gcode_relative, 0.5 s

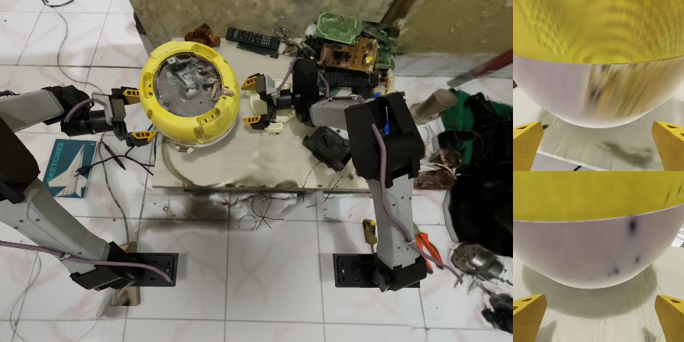R 459 30 55, -3 99 -15, 99 5 15, 93. L 404 296 84, 30 -92 -26, -95 -26 -19, 93. Camera 91 -4 644, 27 0 -96, 0 -100 0

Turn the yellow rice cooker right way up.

T1 G91 G1 X0.0 Y0.0 Z0.6 A0.2 B-0.1 C-0.1 S94.0
T2 G91 G1 X0.0 Y0.0 Z0.0 A0.0 B0.0 C0.0 S94.0
